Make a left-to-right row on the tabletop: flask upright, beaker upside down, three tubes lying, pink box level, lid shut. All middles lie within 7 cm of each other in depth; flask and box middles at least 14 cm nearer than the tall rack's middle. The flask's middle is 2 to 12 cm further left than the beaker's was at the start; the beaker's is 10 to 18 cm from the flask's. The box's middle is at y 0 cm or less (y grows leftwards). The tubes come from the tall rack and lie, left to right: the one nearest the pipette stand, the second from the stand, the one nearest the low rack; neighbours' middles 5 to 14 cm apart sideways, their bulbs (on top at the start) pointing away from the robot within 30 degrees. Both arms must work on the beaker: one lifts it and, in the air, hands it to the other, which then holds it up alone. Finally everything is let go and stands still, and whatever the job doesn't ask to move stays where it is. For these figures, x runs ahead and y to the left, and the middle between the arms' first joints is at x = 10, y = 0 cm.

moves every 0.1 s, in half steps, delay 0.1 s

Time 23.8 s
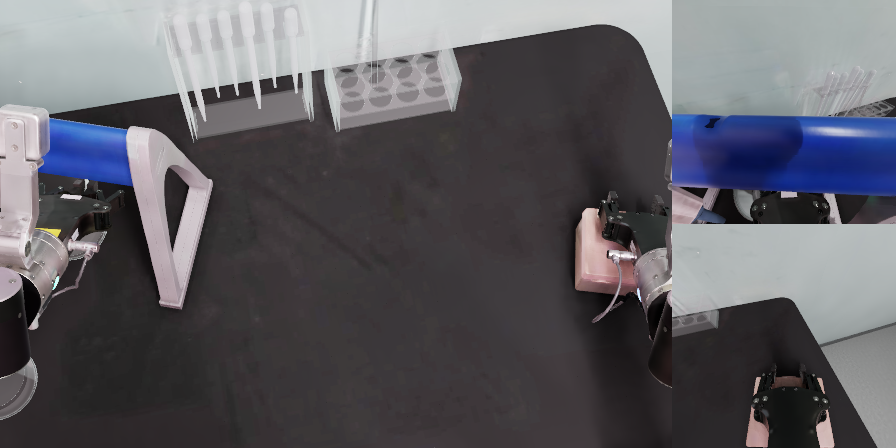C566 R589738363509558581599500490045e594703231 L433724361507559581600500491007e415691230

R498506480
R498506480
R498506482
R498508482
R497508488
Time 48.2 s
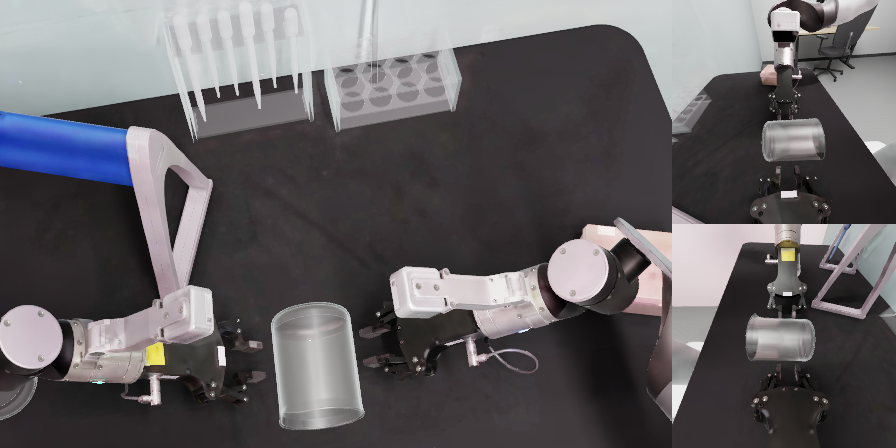C566 R511741319422562492487496599026e603681258 L481740316578562513514503401026e405678234

R486500497 L520500500
R486500497e497492508 L518500502
R486500497e499492510 L516500502
R486500497 L518500500
R488498495 L518498498
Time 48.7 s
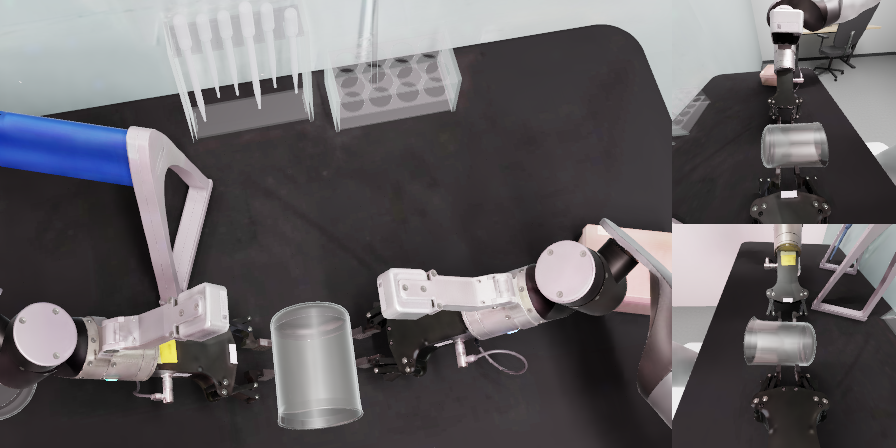C566 R509741320422562492487496599026e603681259 L483741316577562513515503401026e407678235

R489496493 L516498496
R487496493 L516498496
R487496493 L516498496
R487496493 L516498496
R489496493 L516498496
R489496493 L516498496
R487496493 L516498496
R487494493498496502500 L518496496500506498500
R485492493498494502500 L518494496500508498500
R485492493 L518494496500506498500
R485494493 L518494496
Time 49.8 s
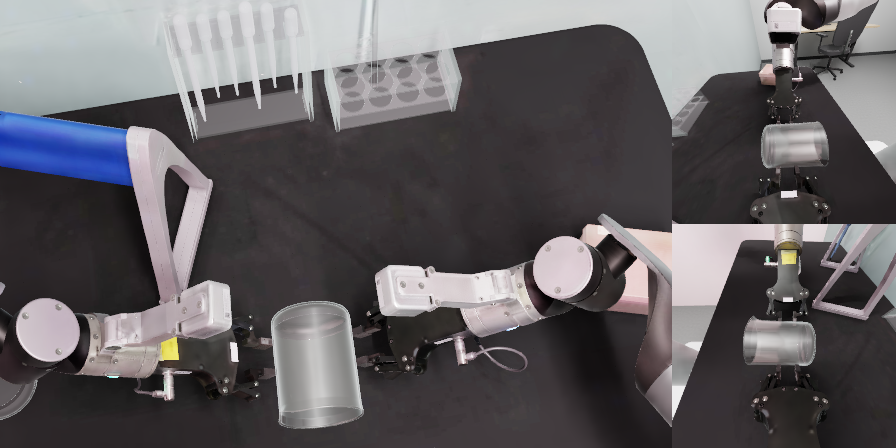C566 R509741320423563491486497599026e602680260 L484741317577563512513503401026e407678236

R485494493 L518494496
R487494493 L518494496
R487494493 L518494496
R485494493 L518494496
R485494493 L518494496
R487494493 L518494496
R485494493 L520494496
R481494492500494504500 L522494496500504496500
R483478492510494505500 L520480498510504499500
R483462490518494506500 L520464496518504500500
R479448486525494508500 L519448492526504500500
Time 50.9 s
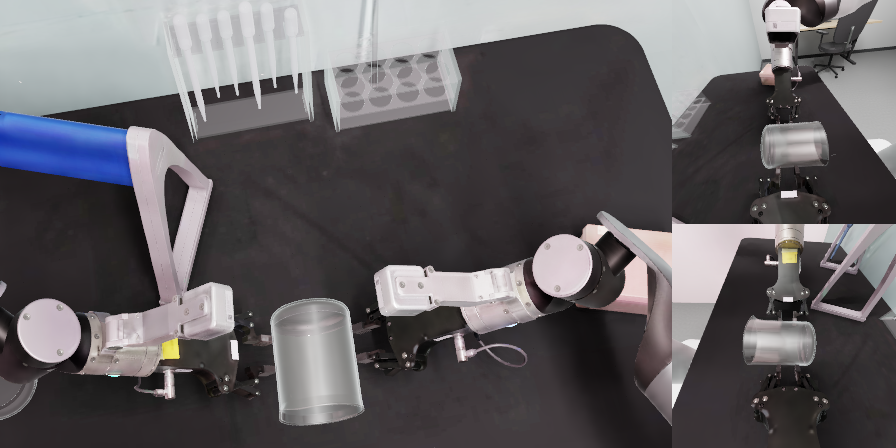C566 R509739321423563494485491598026e603680259 L484739317576563516513509401026e405677234

R477442488531494509500 L517444492532504501500
R469450483533494511500 L509450489536506501500
R462460480535494511500 L501460486536506501500
R454470476535494509500 L494472481536504501500
R452474475535492509500 L492476481538504502500
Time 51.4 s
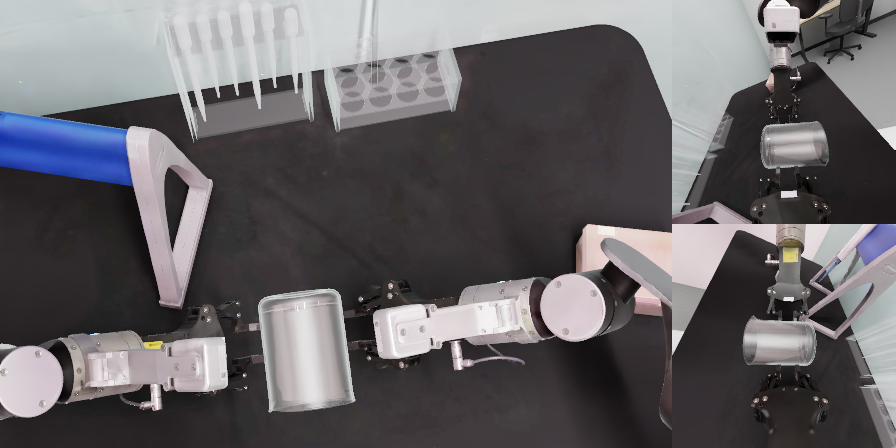C566 R506730322420559511486463592026e610678255 L480730318573560533512537408026e398674226

R450476473535492509500 L490478481536504501500
R450480473535494509500 L490480481536504501500
R450480471535494511500 L490480481536506503500
R450480471535492511500 L492482481536506503500
R450478471535492509500 L492480481536504501500
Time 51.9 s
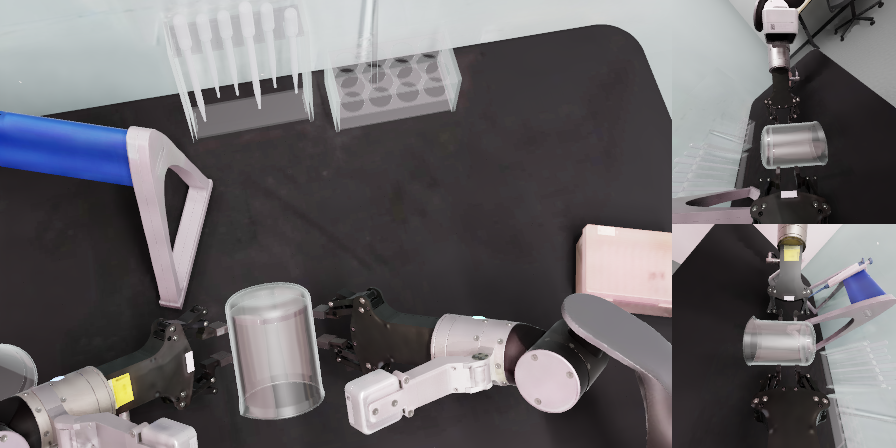C566 R498726321418549529487433574026e612680251 L472726317569550552508566426026e391671215

R450480471533492509500 L490480481536504501500
R449480469533492509500 L488482481536504503500
R447480469533494509500 L488484483536504503500
R439486470533494509500 L480488482536504501500
R433492470533492509500 L471494483534504501500
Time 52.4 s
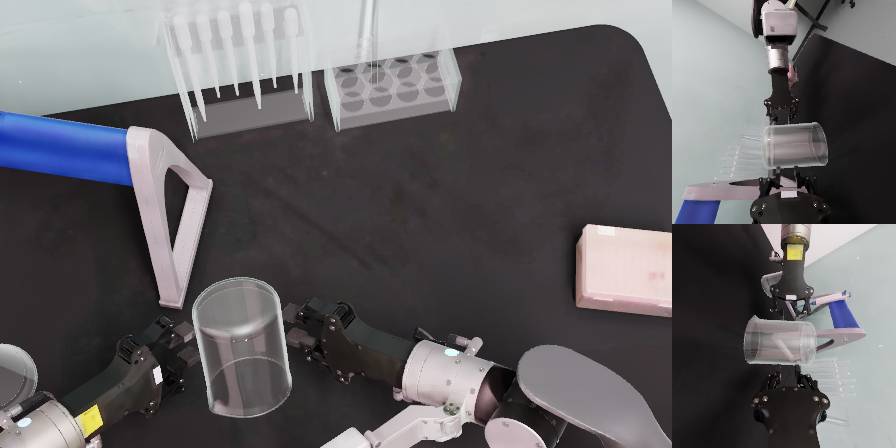C566 R490722320416533542489412547026e610684249 L464722315567533567504588452026e388669206

R420502470533492509500 L461506484534504503500
R414508472533494509500 L453512486534504503500
R408512471529494509500 L449518485532504501500
R408514471527494509500 L447520487530504501500
R436508476516494505500 L475514492516504500500
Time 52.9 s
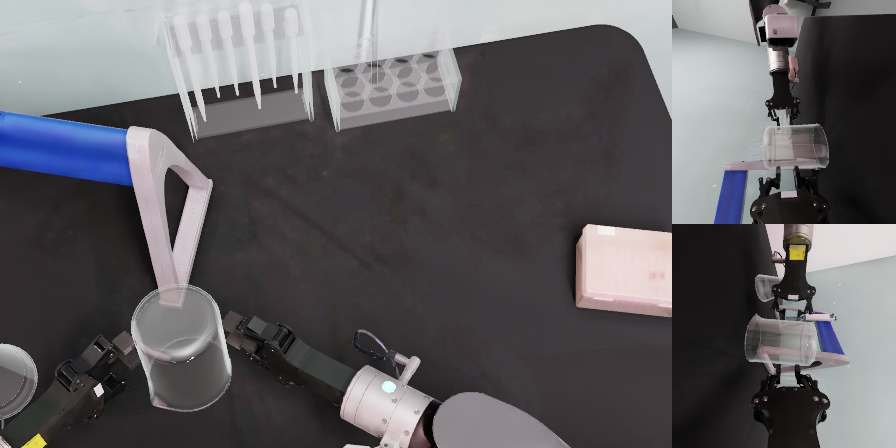C566 R474724319414514549493402516026e599692250 L449723314566513574499599483026e387669202

R440508476516494503500 L478514494514504501500
R431506481524494506500 L472510493524504500500
R432512477520494506500 L471518493520502500500
R446514479514494503500 L484520495514504499500
R464514480508496503500 L503520494508504499500
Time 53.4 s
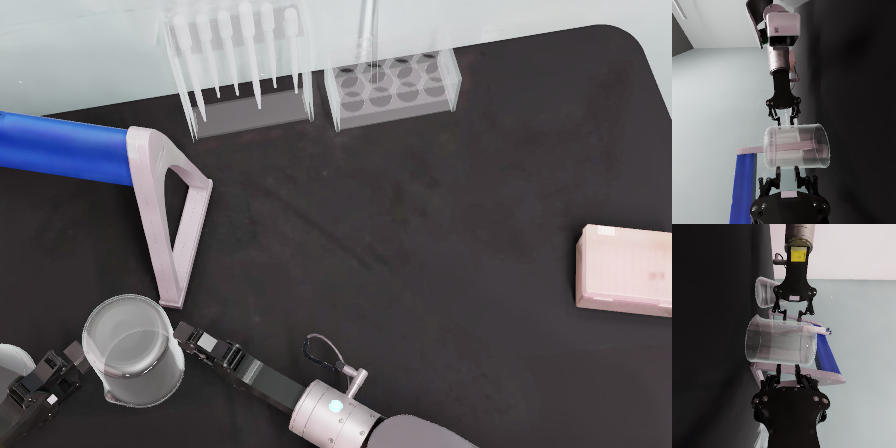C566 R462727318413503550496400498026e586697251 L437726313566502575496600500026e389673203

R474516481 L512522497
R480518482 L518524496
R482520480500494502500 L520526496
R490512481500494502500 L517518494
R498504482 L509510493
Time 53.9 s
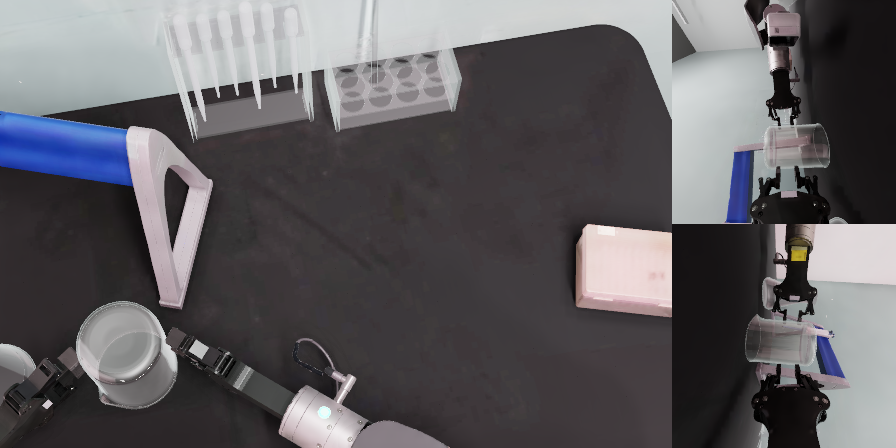C566 R460732319413501550496400495026e582699251 L435731313566500575496600503026e392676205

R508504481 L501508488
R514502483 L495506489
R515504493 L493504493
R515502493 L493500491
R513500489 L493498487
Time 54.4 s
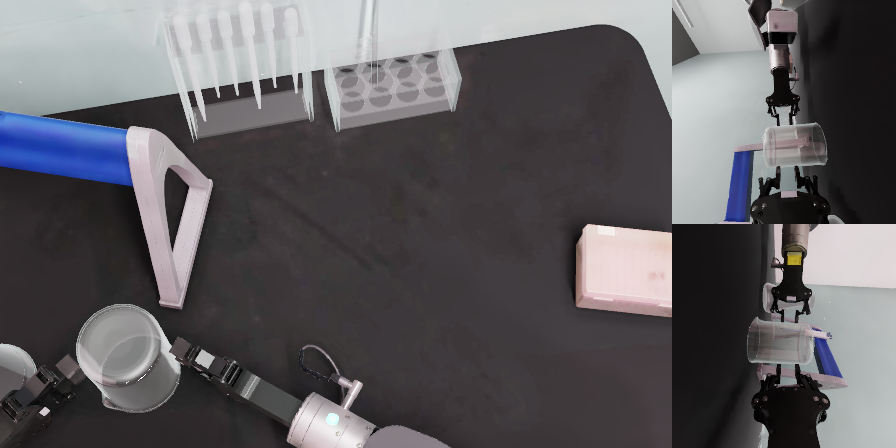C566 R462732316412500547497400495026e584698251 L434732311567500574497600503026e392677205

R513498489 L496498484
R513498489 L496498484
R511500489 L495498485
R509502493 L499500490
R504504496 L501502494
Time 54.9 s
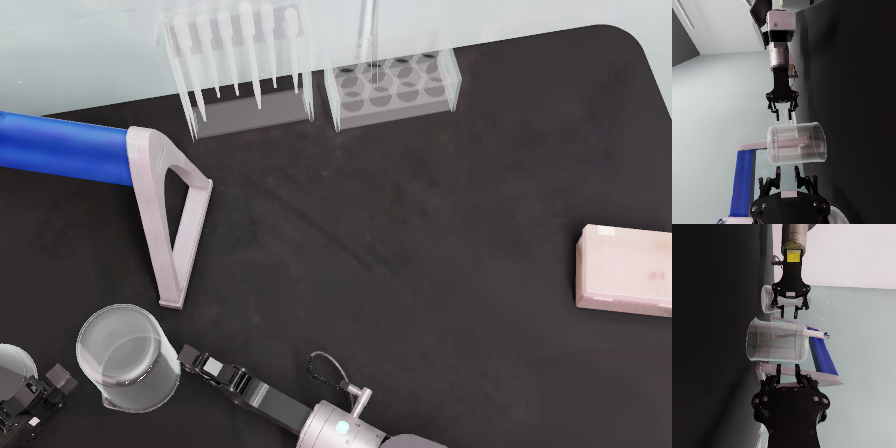C566 R464731313412500547498400495026e587698250 L432731308567500574497600503026e390675204

R502504500 L502504498
R502504500
R502504500
R502504500
R502504500
R502504498
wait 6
R521488488 L493474491
R544474478 L485446485
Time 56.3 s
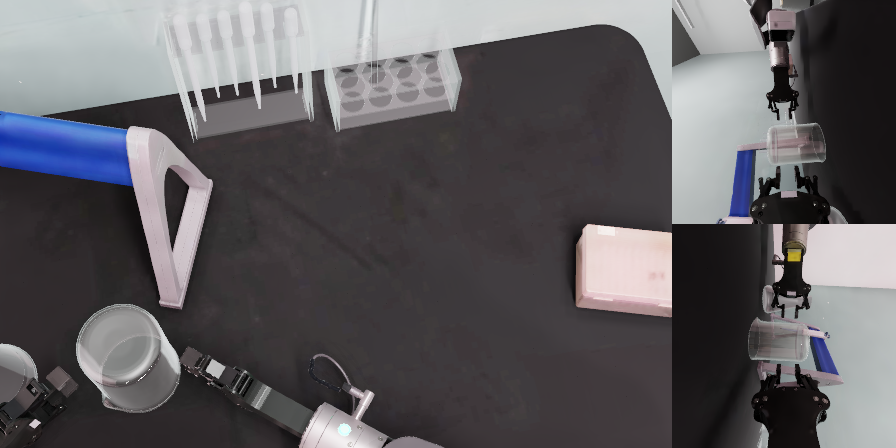C566 R465731313412500547497400496026e589698249 L432731308567500574497600503026e390673203

R553468491491502505500 L479428484496498498500
R547466510487506509500 L485426485491496493500
R537470516487506509500 L491434485491498493500
R533470531481508514500 L495438491483494488500
R534468549476510518500 L498436498476490482500
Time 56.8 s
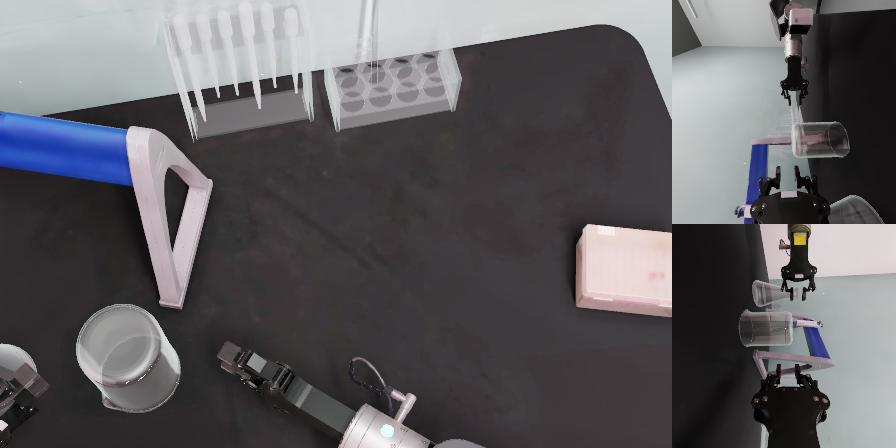C566 R476724313414500551503400505026e599694246 L429715305565502576502600495026e384661195

R523478536487506511500 L502456496485496489500
R523478536485506513500 L504456498485496489500
R528470549476510518500 L504444504478490482500
R523476538485508513500 L506454503487494489500
R521476534485508513500 L515464509491492487500
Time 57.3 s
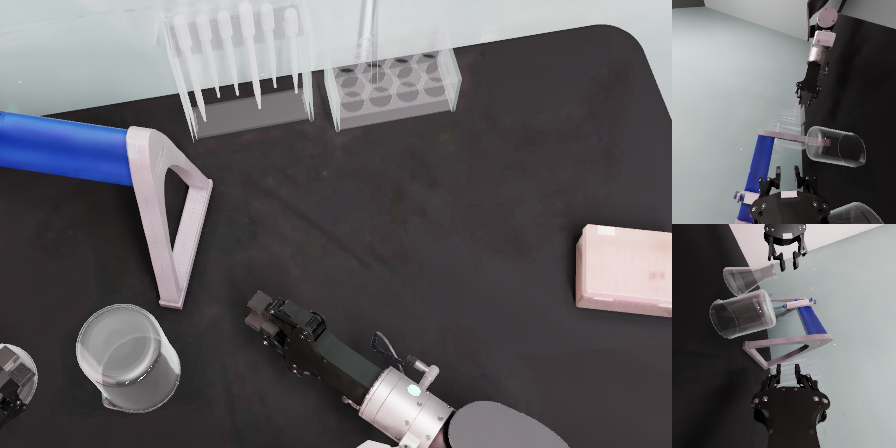C566 R483717325418499558518404523026e601693246 L429703305559508580517596478026e382650190

R528472547476510518500 L520462520486486479500
R521474536485506513500 L519468512491492485500
R521474536485506511500 L526478521495490485500
R528468547476510518500 L537484538492482477500
R523470538487508513500 L536484525496490482500
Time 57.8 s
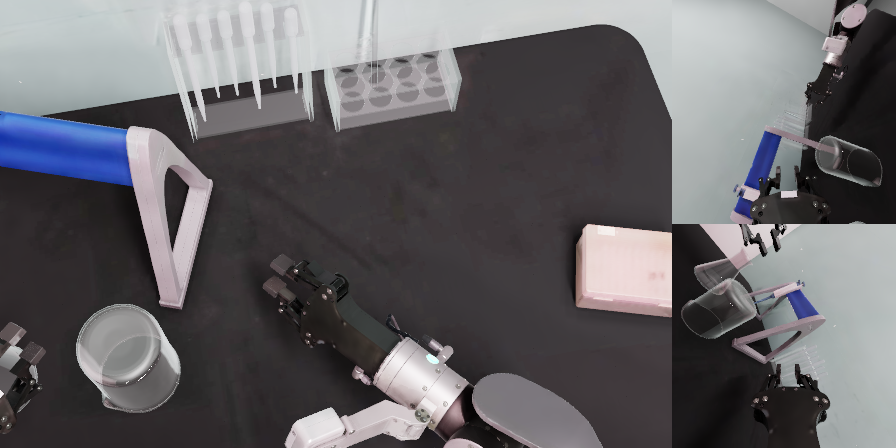C566 R489712334423501564532414540026e602693246 L434698311549507587537589472026e382649190

R521472538487508513500 L538484528498490482500
R528468549478510518500 L542488540494482475500
R521470538487508513500 L540488528498490482500
R521470538487506511500 L540486528498488482500
R528468549476510516500 L542486542496480476500
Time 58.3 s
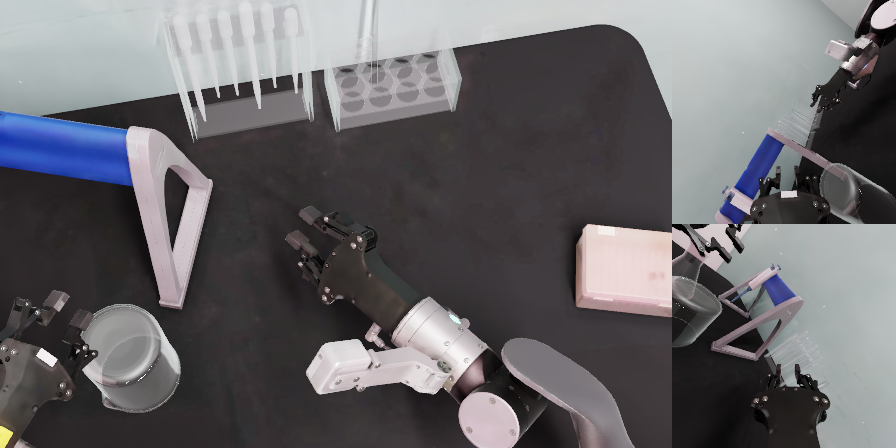C566 R494708343427503568544425550026e602692247 L442697318539504592553580474026e384658195

R524468542487508513500 L542484528500490482500
R521470538487508513496 L539486530498490482500
R528470549476510518500 L540486542496480478500
R522470540487508513500 L539484530500488482500
R520470540487508513500 L539484530498490480496
